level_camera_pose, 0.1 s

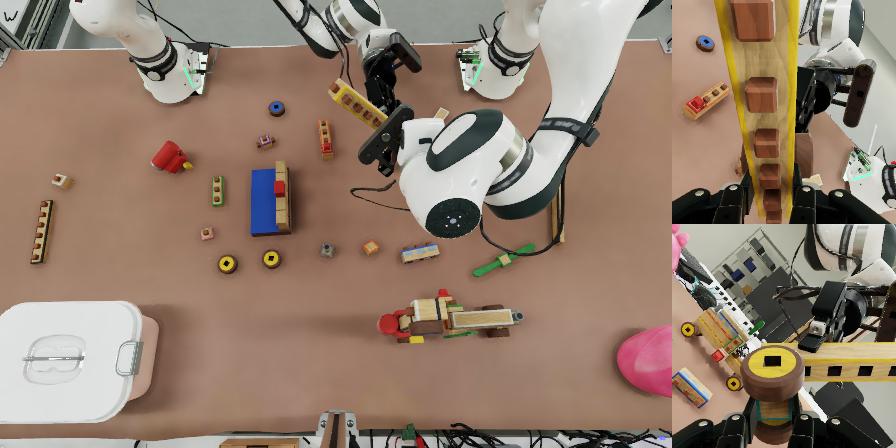R 113 687 512, 12 0 -99, -62 -78 -8, 31. L 120 642 443, -7 60 79, 67 -56 49, 33. Camera 933, -2 94 35, 100 2 0
R528672378512500401438422492031 L530661361493560579567444549033

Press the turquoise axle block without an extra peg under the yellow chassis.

R529672377512501401437423492000 L530661361493560579567444549000
